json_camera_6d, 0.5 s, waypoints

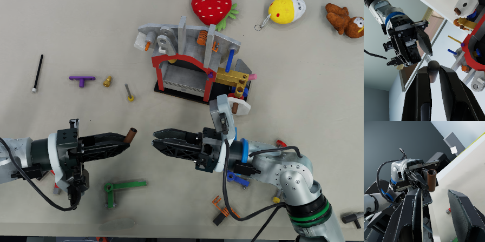R -35 30 491, -98 -21 -2, 8 -44 89, 29. L -97 35 495, 96 -15 22, -26 -59 76, 11. Camera 663, 0 -36 -93
{"right": {"position": [-0.035, 0.030, 0.491], "rotation": [0.193, -0.872, -0.450, 0.079, -0.443, 0.893], "gripper": 0.029}, "left": {"position": [-0.097, 0.035, 0.495], "rotation": [-0.011, 0.795, 0.607, -0.264, -0.588, 0.765], "gripper": 0.011}}

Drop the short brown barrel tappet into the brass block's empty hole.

{"right": {"position": [-0.074, 0.026, 0.492], "rotation": [0.260, -0.861, -0.437, 0.055, -0.438, 0.897], "gripper": 0.028}, "left": {"position": [-0.097, 0.036, 0.494], "rotation": [-0.007, 0.799, 0.602, -0.256, -0.583, 0.771], "gripper": 0.000}}
